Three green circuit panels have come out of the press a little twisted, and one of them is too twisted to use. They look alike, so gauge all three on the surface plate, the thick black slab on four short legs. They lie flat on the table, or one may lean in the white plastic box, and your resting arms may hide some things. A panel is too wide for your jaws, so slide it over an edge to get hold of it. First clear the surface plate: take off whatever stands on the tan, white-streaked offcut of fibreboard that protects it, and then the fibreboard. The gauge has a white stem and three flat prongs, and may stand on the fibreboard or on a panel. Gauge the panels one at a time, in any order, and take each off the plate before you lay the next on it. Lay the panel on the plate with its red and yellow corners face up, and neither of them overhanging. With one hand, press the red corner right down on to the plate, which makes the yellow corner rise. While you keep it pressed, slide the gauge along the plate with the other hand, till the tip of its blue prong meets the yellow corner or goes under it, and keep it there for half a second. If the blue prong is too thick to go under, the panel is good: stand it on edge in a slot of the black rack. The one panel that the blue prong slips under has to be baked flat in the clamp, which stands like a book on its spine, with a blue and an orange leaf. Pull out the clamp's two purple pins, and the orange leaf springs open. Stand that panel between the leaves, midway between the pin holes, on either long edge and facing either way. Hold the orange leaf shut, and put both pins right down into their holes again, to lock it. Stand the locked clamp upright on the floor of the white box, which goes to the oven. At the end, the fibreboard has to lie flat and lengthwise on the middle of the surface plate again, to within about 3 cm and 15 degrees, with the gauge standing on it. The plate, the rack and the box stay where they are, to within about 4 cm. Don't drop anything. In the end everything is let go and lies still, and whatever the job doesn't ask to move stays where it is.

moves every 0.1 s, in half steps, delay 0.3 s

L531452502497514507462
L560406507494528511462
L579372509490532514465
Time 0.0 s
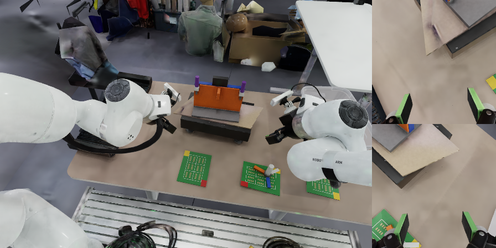C549 R582670389487584553585481549087e612562259 L478676404527586542576508435087e410563294

L569382509491532516474
L569394509491532516484
L573390510490532514493
L582398523489540514500
L588408534487546515500
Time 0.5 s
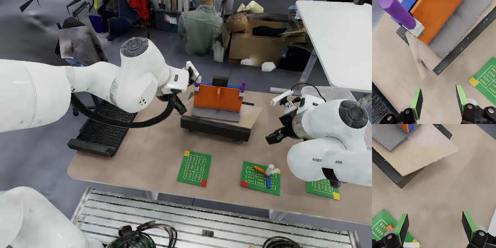C549 R582670389487584553585481549087e612562259 L494651405527591531556512418053e410563294

L596436557485554515500
L594454564487556515500
L559478544489536508500
L552480539491530508500
L535482526495528505500
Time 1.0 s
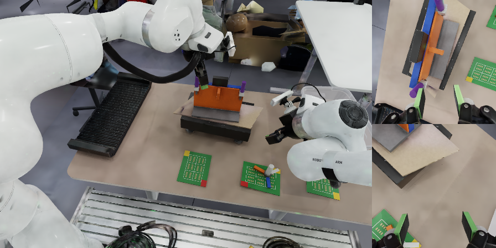C549 R582670389487584553585481549087e612562259 L513630412523596514520509403050e422565309

L550484539491528506500
L546492538491530506500
L525488524494518503500
L505492507
L497494494
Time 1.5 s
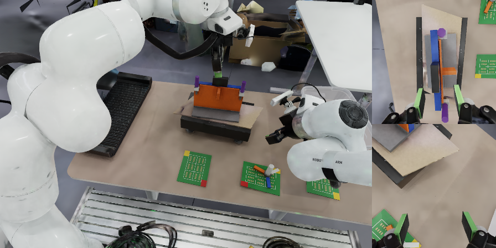C549 R582670389487584553585481549087e612562259 L528626422519598500489502401050e440576330

L499496496
hold
hold
hold
L501526494
